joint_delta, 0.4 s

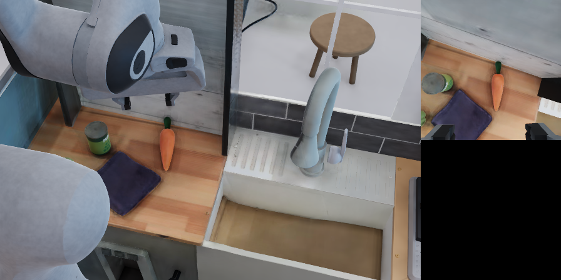R joints 1 -10 -9 -169 -4 165 23, 348 -37 304, 11 -1 -99, 32 -95 4, 61. Camera -229 -294 949, 62 16 -77, 25 -97 0

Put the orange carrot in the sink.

R490672507516504667495493
